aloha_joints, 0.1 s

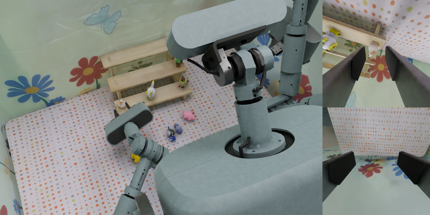R joints -14 109 -90 119 -33 -148 68, 400 -407 250, -3 -2 -100, 100 5 -4, 88. L joints -126 -103 140 -104 51 68 118, 520 110 98, 77 -4 -64, -16 95 -26, 40. Camera -35 187 1004, 48 -20 -85, -37 -93 0
[-2.192, -1.804, 2.451, -1.810, 0.883, 1.186, 2.053, 0.45, -0.246, 1.896, -1.566, 2.078, -0.583, -2.589, 1.183, 0.99]

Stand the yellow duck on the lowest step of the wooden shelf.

[-2.257, -1.848, 2.434, -1.828, 0.764, 1.331, 2.050, 0.44, -0.246, 1.896, -1.566, 2.078, -0.583, -2.589, 1.183, 0.99]
